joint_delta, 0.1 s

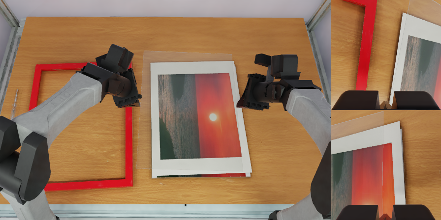R joints 0 100 67 -29 -20 11, 374 -242 67, 44 33 -84, -1 -93 -38, 0. L joints -26 112 85 -38 6 -40, 373 78 73, 34 -27 -90, 17 -92 34, 0. Camera 18 5 843, 40 -1 -92, 0 -100 2

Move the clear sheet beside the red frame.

R572475497525502574502 L552446449502562557500
